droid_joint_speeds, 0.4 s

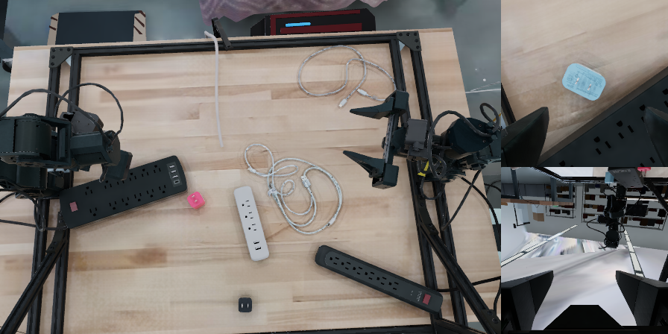R joints 3 0 1 2 17 -4, 39 -224 222, 25 97 6, -97 25 -6, 80. L joints 3 60 40 -68 -12 -69, 44 311 112, 22 -4 -98, -31 -95 -3, 65. Camera -175 -18 886, 23 -1 -97, -5 -100 0

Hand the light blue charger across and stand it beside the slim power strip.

[0.00, 0.00, 0.00, 0.00, 0.00, 0.00, 0.00, -0.17, 0.76, 0.31, -0.17, -0.10, -1.77, 0.32]
